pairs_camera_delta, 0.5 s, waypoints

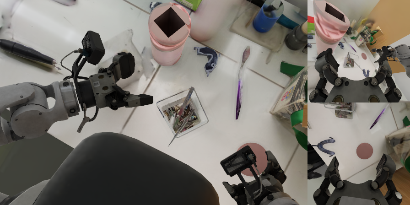R 212 153 1076, -20 -38 90, 85 -52 -3, 116. L -17 -50 991, 95 -26 16, 29 61 -73, 120. Camera 1183, 0 -16 -99

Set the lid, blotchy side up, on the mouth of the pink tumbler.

R: position x=+27 y=-16 z=+46 rotation rx=-16.4 ry=+2.2 rz=-19.7 grip=-12 | L: position x=+1 y=+20 z=-30 rotation rx=-17.6 ry=+11.2 rz=+12.7 grip=+1
